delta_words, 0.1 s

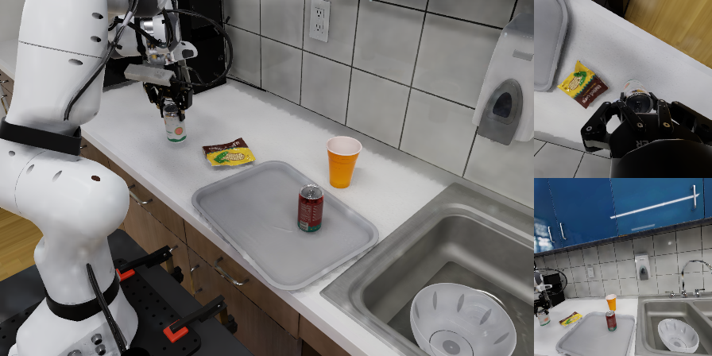R -270 610 1161, 2 100 2, -93 1 37, 58. Camera 724, 0 58 81, 100 0 0

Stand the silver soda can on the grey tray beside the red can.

R left 1 up 20 near 7 tipnear 1 tipleft 1 close 40
